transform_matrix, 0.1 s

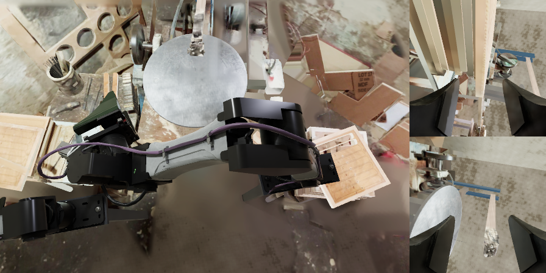R 215 119 142, 92 28 -27, 26 8 96, 73. L 121 659 -211, 96 -12 -24, 24 -5 97, 59. Camera -65 -43 716, 29 -5 -96, -18 -98 0
right matrix: -0.291 0.260 0.921 0.215 0.957 0.082 0.279 0.119 -0.003 0.962 -0.272 0.142; gripper: 0.073
left matrix: 0.131 0.238 0.962 0.121 0.991 -0.054 -0.121 0.659 0.023 0.970 -0.243 -0.211; gripper: 0.059

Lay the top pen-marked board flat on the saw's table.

right matrix: -0.259 0.213 0.942 0.215 0.963 -0.021 0.270 0.129 0.077 0.977 -0.200 0.159; gripper: 0.072
left matrix: 0.134 0.239 0.962 0.121 0.991 -0.062 -0.122 0.658 0.031 0.969 -0.245 -0.213; gripper: 0.060
